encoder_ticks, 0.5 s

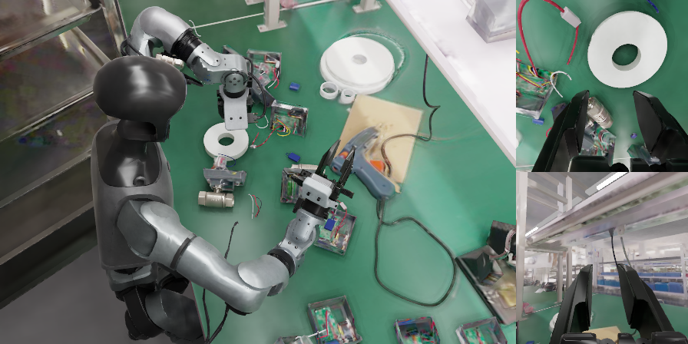R joints -76 -58 87 8 87 -69 6, 375 -81 264, 60 54 59, 69 -73 -4, 23. L joints -143 79 -127 -31 -29 43 -70, 232 199 96, 0 14 -99, -98 20 3, 43. Camera 74 -572 972, 15 56 -82, 96 -27 0
1183,1383,3041,2136,3039,1261,2119,23,426,2952,606,1695,1724,2537,1247,43

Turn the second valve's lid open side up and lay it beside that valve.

1183,1383,3041,2136,3039,1261,2119,23,473,2943,665,1816,1642,2598,1287,42
